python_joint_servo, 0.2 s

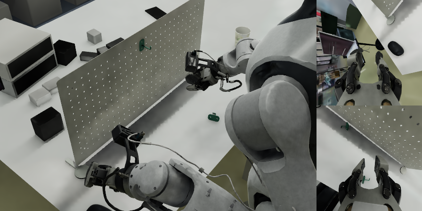R joints -91 -69 71 -128 -84 -9 62, 402 -119 165, 69 30 -65, 55 -81 21, 28. L joints 128 -73 -123 -140 103 -36 -25, 324 406 240, 84 7 -54, -41 -57 -71, 34. Camera -142 739 989, 46 -58 -67, -78 -63 0
right.servo_j([-1.590, -1.213, 1.241, -2.230, -1.463, -0.155, 1.090])
right.gripper.move(0.028)
left.servo_j([2.238, -1.272, -2.152, -2.450, 1.800, -0.633, -0.442])
left.gripper.move(0.034)

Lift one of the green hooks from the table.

right.servo_j([-1.541, -1.214, 1.072, -2.194, -1.536, -0.232, 1.098])
right.gripper.move(0.026)
left.servo_j([2.348, -1.109, -2.133, -2.427, 2.101, -0.568, -0.268])
left.gripper.move(0.032)
